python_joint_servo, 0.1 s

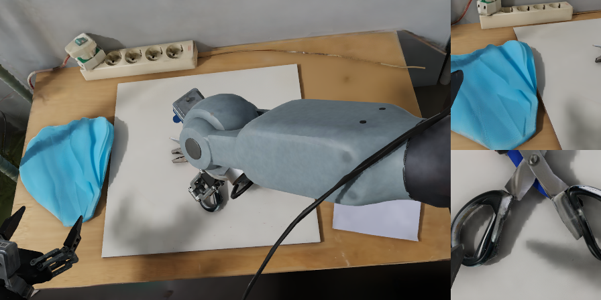R joints 31 61 -89 94 122 -41 32, 519 -62 48, 25 10 -96, 63 -78 8, 101. L joints 102 -74 -32 -128 -13 13 0, 419 208 135, 96 -14 -26, -15 -99 0, 101. Camera 153 -189 849, 46 15 -88, 6 -99 -14
right.servo_j([0.537, 1.069, -1.558, 1.633, 2.123, -0.707, 0.563])
right.gripper.move(0.101)
left.servo_j([1.780, -1.292, -0.551, -2.238, -0.225, 0.219, 0.000])
left.gripper.move(0.101)

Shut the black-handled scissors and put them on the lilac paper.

right.servo_j([0.533, 1.075, -1.560, 1.624, 2.120, -0.703, 0.557])
